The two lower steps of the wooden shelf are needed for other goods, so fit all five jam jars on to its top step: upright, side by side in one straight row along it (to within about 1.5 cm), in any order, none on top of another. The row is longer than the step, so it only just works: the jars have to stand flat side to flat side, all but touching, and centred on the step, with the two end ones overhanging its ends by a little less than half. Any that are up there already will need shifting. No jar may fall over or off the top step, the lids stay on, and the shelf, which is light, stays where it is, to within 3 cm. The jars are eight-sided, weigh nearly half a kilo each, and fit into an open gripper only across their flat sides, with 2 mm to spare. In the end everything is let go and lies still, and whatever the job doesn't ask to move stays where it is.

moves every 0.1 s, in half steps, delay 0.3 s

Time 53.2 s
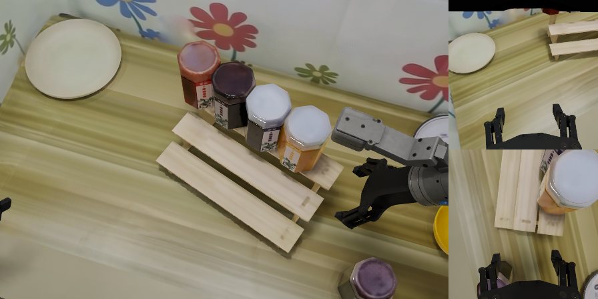C566 R547674308460590519544501590072e615584234 L413675313552557564578500437073e406646196

R540540427492502502500e500468481
R536532434490504503500e499472484
R532524446492504502500e498478486
R521516458495504504500e493472496
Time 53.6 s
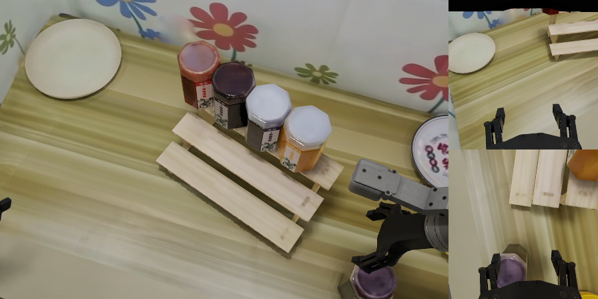C566 R555686292459590512542507591072e615576230 L413675313552557564578500437073e406646196

R510510472e481460514
R502504485e474452531
R498502492e468448539
R498502494e469446541
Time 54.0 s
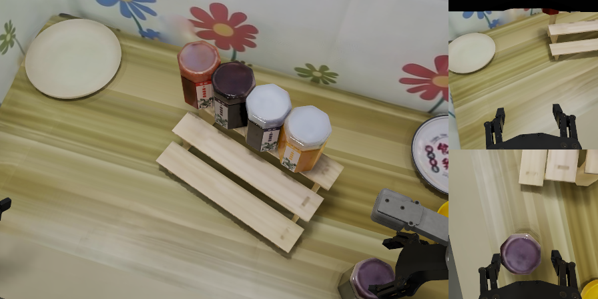C566 R561690283458590510543510589072e618577224 L413675313552557564578500437073e406646196

R498502494e469446541
R498502494e469446541
R498502494e469446541
Re467446542
Re467446543
Re467446543
